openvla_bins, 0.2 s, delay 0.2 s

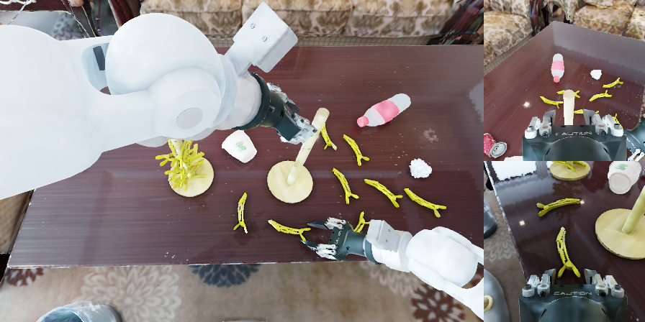R 177 195 676, -57 8 82, 46 -80 40, 50. L 113 -72 448, 61 0 80, 51 77 -39, 49. Camera 707, 1 -45 -89

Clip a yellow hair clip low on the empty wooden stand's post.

128 129 130 128 128 128 126 128 128 128 128 128 128 127
